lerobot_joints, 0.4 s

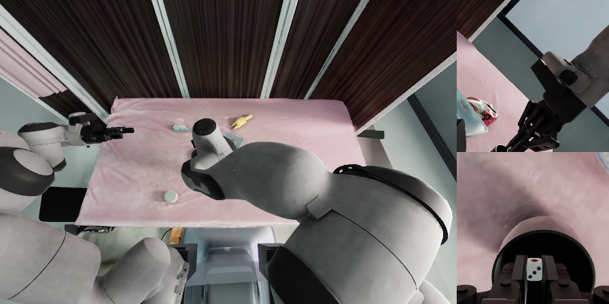R joints 49 12 -10 -135 6 147 -37, 400 69 109, -1 1 -100, 44 -90 -2, 9. L joints 49 37 -7 -99 -56 65 52, 487 399 263, 5 -100 1, -70 -3 71, 85. Camera 119 -5 877, 42 0 -91, 0 -100 0
{"right_j1.pos": 48.8, "right_j2.pos": 12.1, "right_j3.pos": -10.4, "right_j4.pos": -135.1, "right_j5.pos": 6.0, "right_j6.pos": 146.7, "right_j7.pos": -37.1, "right_grip.pos": 11, "left_j1.pos": 49.1, "left_j2.pos": 37.0, "left_j3.pos": -7.2, "left_j4.pos": -99.3, "left_j5.pos": -56.0, "left_j6.pos": 65.4, "left_j7.pos": 52.1, "left_grip.pos": 100}

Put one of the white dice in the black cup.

{"right_j1.pos": 49.2, "right_j2.pos": 10.5, "right_j3.pos": -10.8, "right_j4.pos": -138.5, "right_j5.pos": 3.9, "right_j6.pos": 149.0, "right_j7.pos": -36.6, "right_grip.pos": 0, "left_j1.pos": 49.1, "left_j2.pos": 37.0, "left_j3.pos": -7.2, "left_j4.pos": -99.3, "left_j5.pos": -56.0, "left_j6.pos": 65.4, "left_j7.pos": 52.1, "left_grip.pos": 99}
